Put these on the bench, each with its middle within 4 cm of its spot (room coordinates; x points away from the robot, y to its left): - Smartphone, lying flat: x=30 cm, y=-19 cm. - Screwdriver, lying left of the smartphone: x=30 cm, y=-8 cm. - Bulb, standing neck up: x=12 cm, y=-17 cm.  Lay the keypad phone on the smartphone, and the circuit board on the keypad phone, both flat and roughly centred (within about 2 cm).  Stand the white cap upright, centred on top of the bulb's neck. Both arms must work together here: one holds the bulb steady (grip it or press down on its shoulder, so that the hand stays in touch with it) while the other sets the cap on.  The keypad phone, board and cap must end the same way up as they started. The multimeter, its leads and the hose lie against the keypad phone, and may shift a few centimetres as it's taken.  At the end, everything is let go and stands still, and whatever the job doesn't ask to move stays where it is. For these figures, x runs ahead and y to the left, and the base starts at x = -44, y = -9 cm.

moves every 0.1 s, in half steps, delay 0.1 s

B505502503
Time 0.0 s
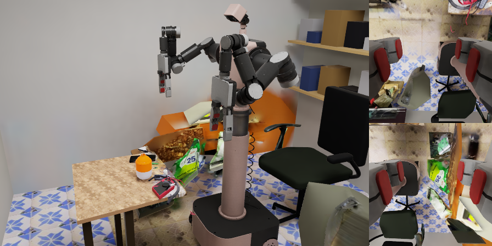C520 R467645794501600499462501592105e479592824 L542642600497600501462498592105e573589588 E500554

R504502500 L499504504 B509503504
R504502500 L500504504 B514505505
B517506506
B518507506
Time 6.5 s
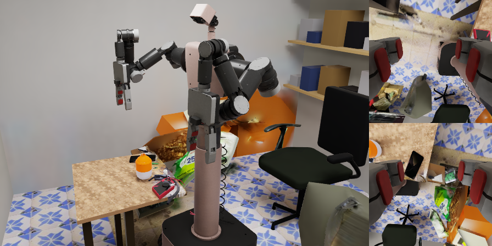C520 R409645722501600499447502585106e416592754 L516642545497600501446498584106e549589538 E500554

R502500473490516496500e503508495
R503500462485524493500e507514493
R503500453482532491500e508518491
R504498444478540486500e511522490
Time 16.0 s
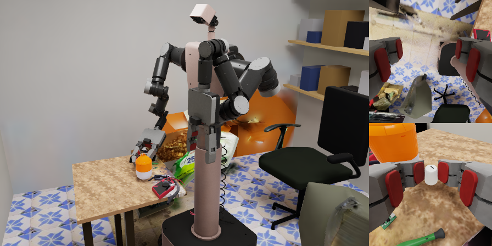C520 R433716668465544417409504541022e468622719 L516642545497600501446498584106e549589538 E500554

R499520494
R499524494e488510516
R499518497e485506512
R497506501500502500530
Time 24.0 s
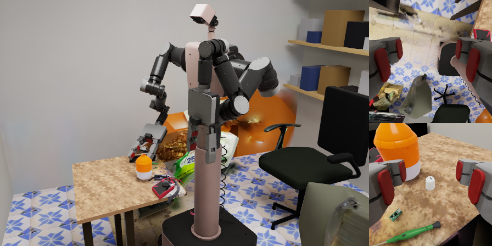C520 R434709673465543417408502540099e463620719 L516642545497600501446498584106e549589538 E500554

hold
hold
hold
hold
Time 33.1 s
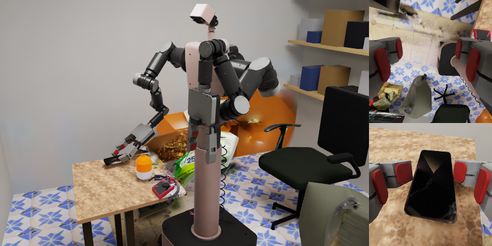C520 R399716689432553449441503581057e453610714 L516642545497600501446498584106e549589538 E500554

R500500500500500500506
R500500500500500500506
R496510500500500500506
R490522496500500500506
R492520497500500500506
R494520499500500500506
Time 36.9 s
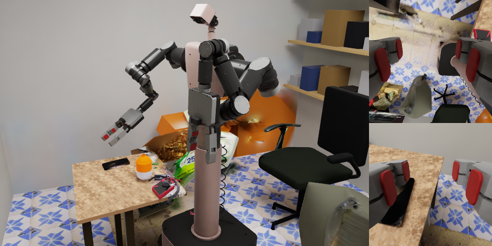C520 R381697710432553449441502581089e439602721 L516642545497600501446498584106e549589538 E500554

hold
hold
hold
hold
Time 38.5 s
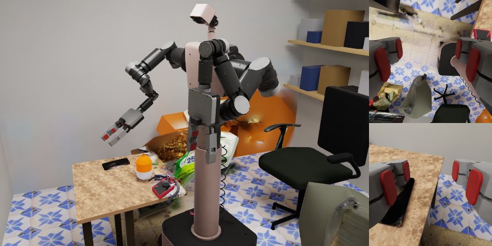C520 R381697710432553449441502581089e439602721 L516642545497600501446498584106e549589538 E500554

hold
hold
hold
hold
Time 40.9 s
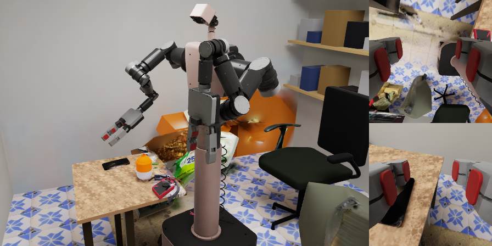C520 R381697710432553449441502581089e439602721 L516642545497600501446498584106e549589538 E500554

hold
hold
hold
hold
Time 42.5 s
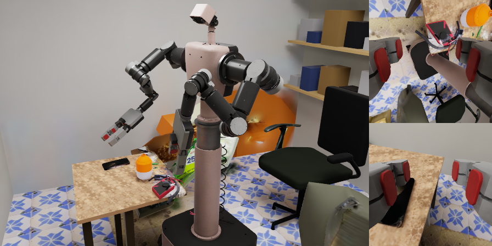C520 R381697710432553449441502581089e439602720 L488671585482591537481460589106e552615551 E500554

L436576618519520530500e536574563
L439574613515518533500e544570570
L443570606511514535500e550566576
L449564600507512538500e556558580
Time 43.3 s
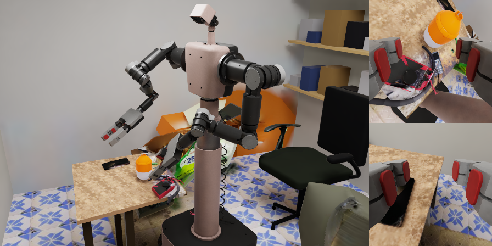C520 R381697710432553449441502581089e439602721 L462698627449567554527453584106e573641582 E500554

L484530556489502533500e563514581
L489524548484502533500e562506578
L495518539484500530500e560498575
L501510533483498527500e556492570
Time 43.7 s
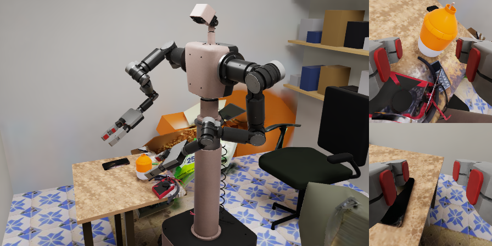C520 R381697710432553449441502581088e439602721 L458704637434557549540471587106e585643598 E500554

L503504525482498524500e551488562
L505502522483498520500e543486555
L505500515482496517500e538484549
L507496511484498514500e531484541
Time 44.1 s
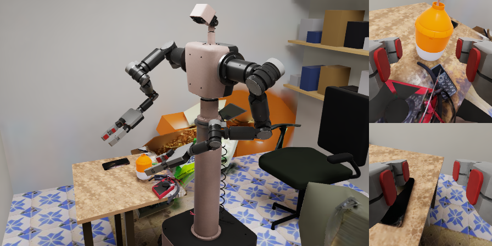C520 R381697710432553449441502581090e439602721 L458704641423550540542491591106e595641611 E500554

L508496510488498511500e523486531
L506496506492498509500e517490522
L505500503e509494512
Le501498506
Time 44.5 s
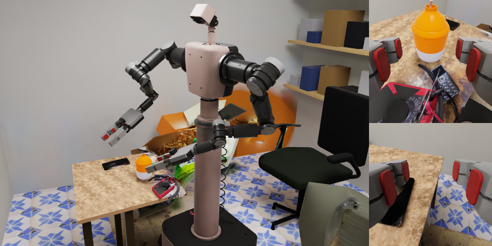C520 R381697710432553449441502581088e439602721 L459703643419547535541502591106e600639617 E500554

hold
hold
hold
hold
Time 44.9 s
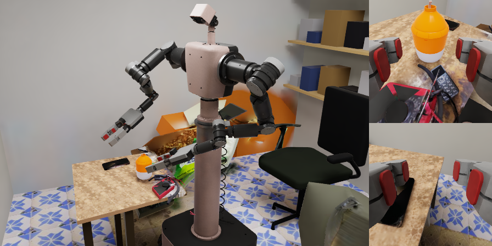C520 R381697710432553449441502581091e439602721 L459703643419547535541502591106e600639618 E500554

hold
hold
hold
hold
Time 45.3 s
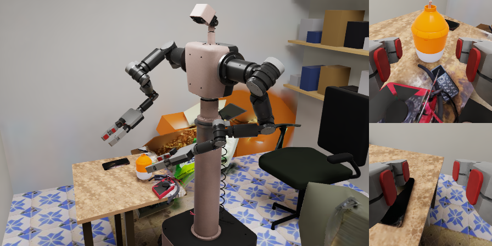C520 R381697710432553449441502581088e439602721 L459703643419547535541502591106e600639618 E500554

hold
hold
hold
hold
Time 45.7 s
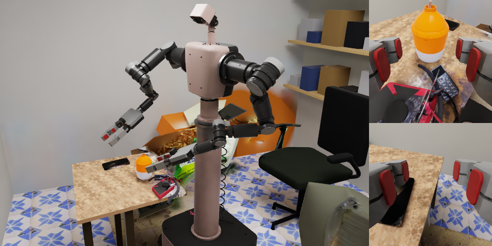C520 R381697710432553449441502581091e439602721 L459703643419547535541502591106e600639618 E500554

hold
hold
hold
L490502505
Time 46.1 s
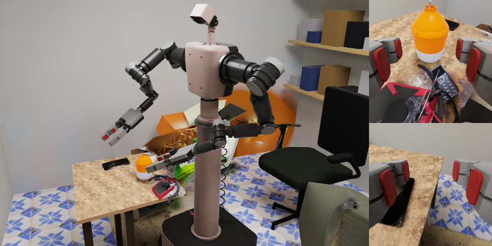C520 R381697710432553449441502581088e439602721 L459703643419547535541502591106e599639618 E500554

L479506511
L475508510
L481506507
L481504507
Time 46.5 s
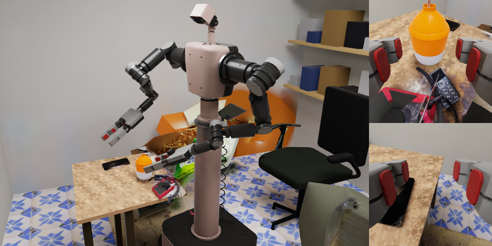C520 R381697710432553449441502581091e439602720 L455705645419547535541502591106e596639619 E500554

L479508511
L476508511497500501500
L475508510e478506491
L474508512e478508486
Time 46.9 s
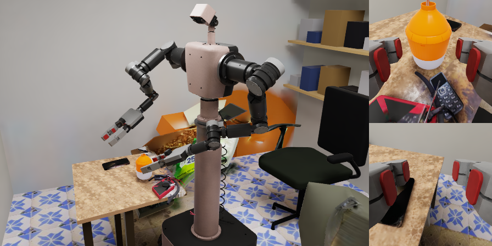C520 R381697710432553449441502581088e439602720 L451706647419547534540503591106e592639620 E500554

L477510514
L484506507
L482504506
L478508510
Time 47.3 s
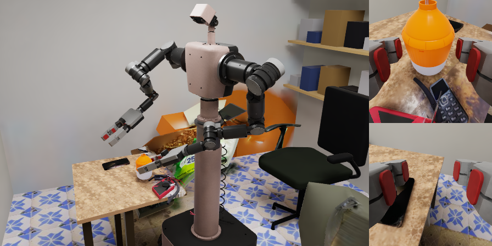C520 R381697710432553449441502581091e439602720 L447708649419547535541503591106e587640619 E500554

L475510510
L484506507e485504486
L494502501500500500466e496506483
L499500502498502499466
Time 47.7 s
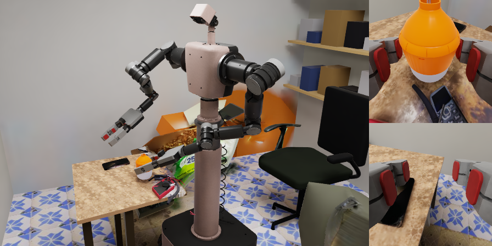C520 R381697710432553449441502581088e439602720 L442710651419547534540503592092e583640618 E500554

L497500501500500500507
L496498500
hold
L497500501500500500508
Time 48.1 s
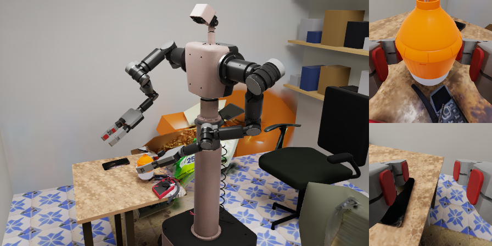C520 R381697710432553449441502581091e439602720 L443710651419548535541503591072e583640617 E500554

L497478498
L498458496500500500505e511504493
L487444471e505510470
L480440450497502501505
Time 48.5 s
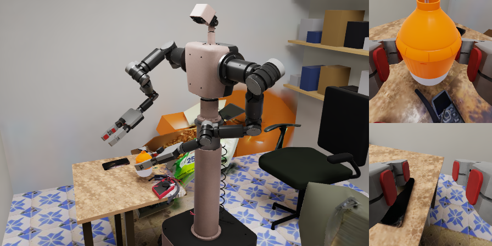C520 R381697710432553449441502581089e439602720 L441704649419548534540502591073e583641616 E500554

L468434431499500502505
L465436427
L466442429
L470448434
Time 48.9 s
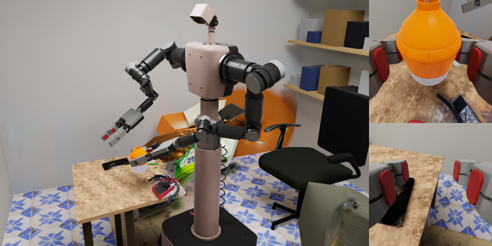C520 R381697710432553449441502581091e439602720 L436692636419547535541503591073e580643606 E500554

L478462451
L484474469
L492488486
L499496494e497500486
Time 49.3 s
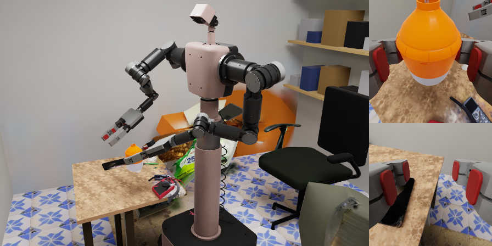C520 R381697710432553449441502581089e439602720 L432685628419547535541503591073e575643599 E500554

hold
hold
hold
hold
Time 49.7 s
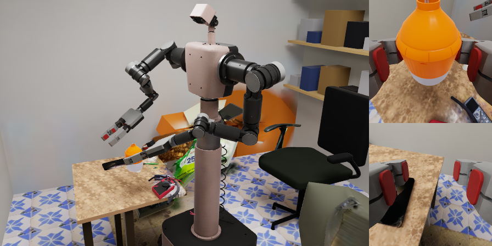C520 R381697710432553449441502581091e439602720 L432685627419547534541503591073e575643597 E500554

hold
hold
hold
hold
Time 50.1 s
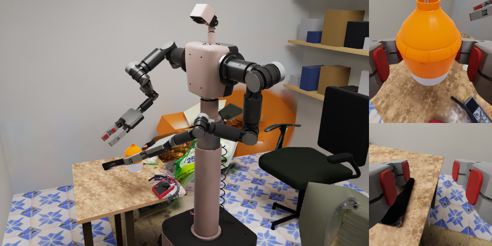C520 R381697710432553449441502581089e439602720 L432685627419547534541503591073e575643597 E500554

hold
hold
hold
hold
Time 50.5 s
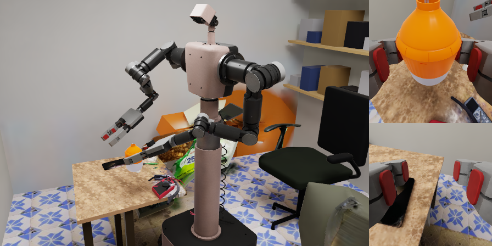C520 R381697710432553449441502581090e439602720 L432685627419547534541503591073e575643597 E500554

hold
hold
hold
hold
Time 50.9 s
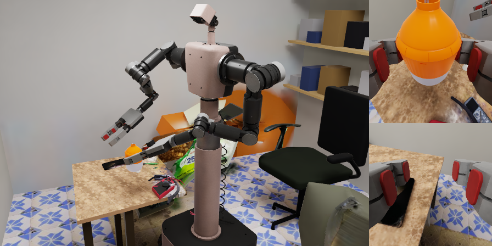C520 R381697710432553449441502581089e439602720 L432685627419547534541503591073e575643597 E500554

hold
hold
hold
hold
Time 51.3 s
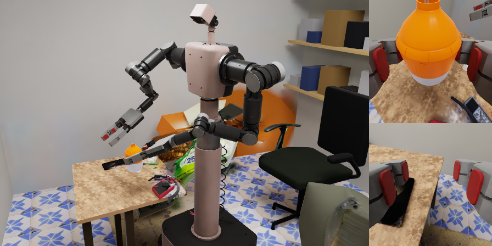C520 R381697710432553449441502581090e439602720 L432685627419547534541503591073e575643597 E500554

hold
hold
hold
hold
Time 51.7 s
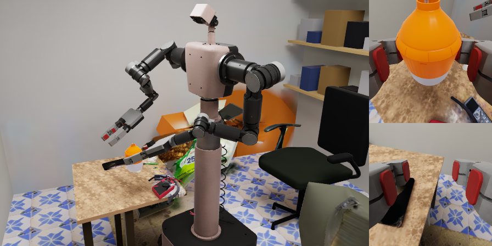C520 R381697710432553449441502581089e439602720 L432685627419547534541503591073e575643597 E500554

hold
hold
hold
hold
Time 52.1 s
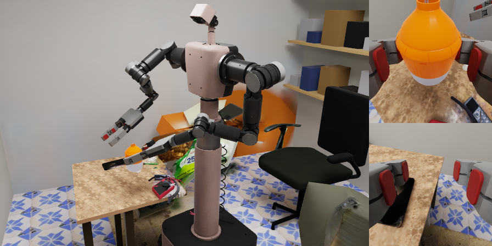C520 R381697710432553449441502581090e439602720 L432685627419547534541503591073e575643597 E500554

hold
hold
hold
hold
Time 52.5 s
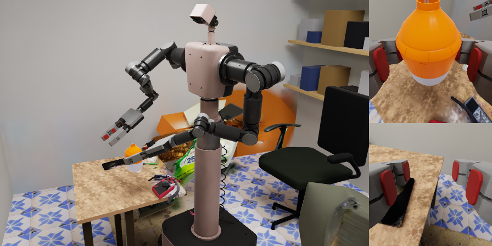C520 R381697710432553449441502581089e439602720 L432685627419547534541503591073e575643597 E500554

hold
hold
hold
hold
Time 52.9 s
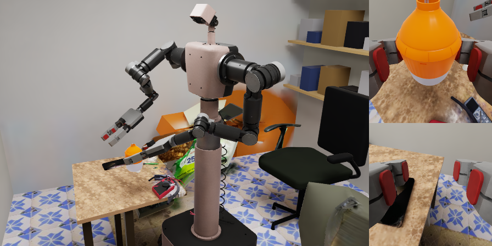C520 R381697710432553449441502581090e439602720 L432685627419547534541503591073e575643597 E500554

hold
hold
hold
R497500493499496502500e500502500
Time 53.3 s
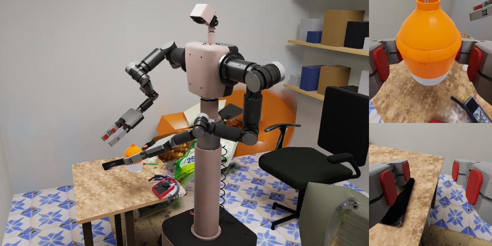C520 R381697710432553449441502581089e439602721 L432685627419547534541503591073e575643597 E500554

R494496472500486504500e502504501
R493490444500474507500e503502499
R495484417499460509500e504504500
R509484395500448512500e506508501
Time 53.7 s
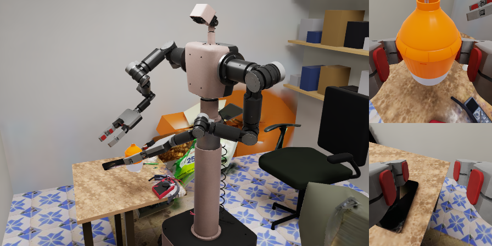C520 R380696703438550440431500572090e439603721 L432685627419547535541503591073e575643597 E500554

R528486383503438514500e505508503
R554492378506428513500e505508503
R584502383509422512500e505508503
R613512401513416510500e504508505
